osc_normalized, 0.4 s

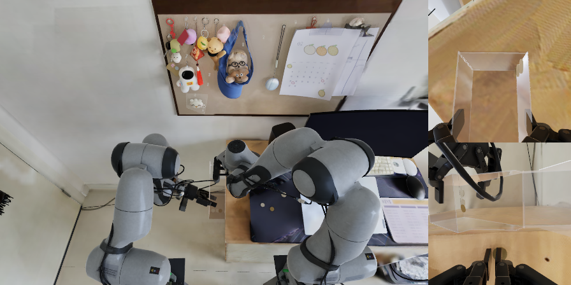R 410 -43 14, 1 3 -100, 100 -8 1, 10. L 351 40 -73, -30 -91 -29, 69 1 -72, 81. Camera -116 24 1159, 56 1 -83, -2 -100 -3

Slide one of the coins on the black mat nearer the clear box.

[-0.009, 0.212, 0.018, 0.000, -0.001, 0.001, 0.78, 0.000, 0.000, 0.000, 0.000, 0.000, 0.000, 0.07]
